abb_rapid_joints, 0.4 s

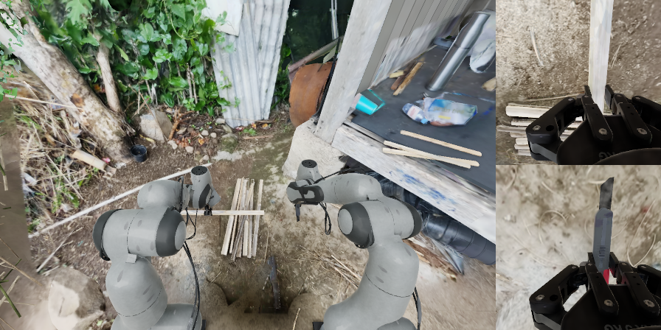R joints -8 29 16 -114 -12 141 21, 604 -225 65, 0 0 -100, 7 100 0, 25. L joints 4 14 -10 -131 4 145 82, 529 258 95, 0 0 -100, 100 1 0, 25. Camera -87 36 1141, 68 2 -74, 2 -100 -1
T_ROB_R: MoveAbsJ [-7.9,28.7,16.1,-114.2,-12.5,140.9,21.3], vmax, fine, tool0;
T_ROB_R: g_MoveTo 25.3;
T_ROB_L: MoveAbsJ [4.1,14.1,-9.7,-131.0,4.1,144.5,81.9], vmax, fine, tool0;
T_ROB_L: g_MoveTo 24.9;

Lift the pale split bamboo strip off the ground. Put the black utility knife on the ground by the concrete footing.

T_ROB_R: MoveAbsJ [-5.7,37.0,15.4,-107.8,-15.1,142.4,19.7], vmax, fine, tool0;
T_ROB_R: g_MoveTo 0.2;
T_ROB_L: MoveAbsJ [4.4,14.4,-9.9,-130.4,4.2,143.9,82.5], vmax, fine, tool0;
T_ROB_L: g_MoveTo 0.0;
